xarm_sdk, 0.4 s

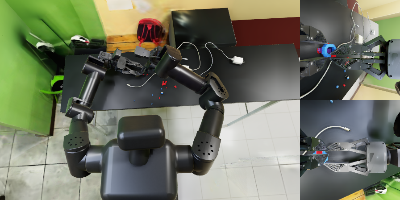R 503 4 60, 8 42 -91, 99 -17 0, 6. L 520 22 25, -14 -90 -42, -99 15 0, 34. Camera -3 -45 1086, 30 1 -95, 0 -100 -1
right.set_servo_cartesian([503.0, 4.3, 59.9, 179.7, -25.1, 80.4])
right.set_gripper_position(50)
left.set_servo_cartesian([519.7, 21.5, 25.1, -179.6, -64.9, -99.1])
left.set_gripper_position(281)

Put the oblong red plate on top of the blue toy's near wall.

right.set_servo_cartesian([501.7, 5.4, 55.0, 179.8, -25.1, 80.3])
right.set_gripper_position(15)
left.set_servo_cartesian([519.7, 21.5, 25.1, -179.7, -64.9, -99.0])
left.set_gripper_position(234)
